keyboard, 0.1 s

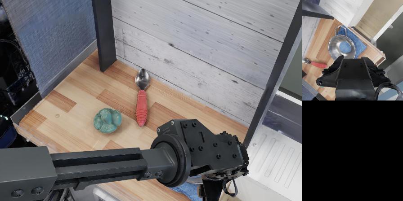R 77 512 238, -2 95 30, 3 30 -95, 37. Camera 614, 0 81 59, 100 0 0

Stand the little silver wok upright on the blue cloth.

esc
